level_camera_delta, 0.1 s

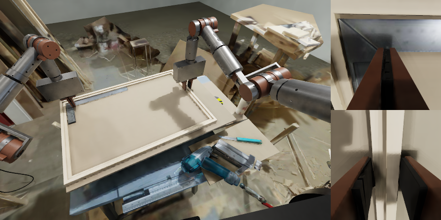R 110 526 626, 1 100 1, 90 -1 44, 23. L -425 524 501, 0 100 0, 90 0 44, 0. Base. Head -11 49. Camera 632, 0 75 66, 100 0 0

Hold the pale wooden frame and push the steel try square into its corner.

R500500500500500500494 L503496500501500501500 B500500500 E501500
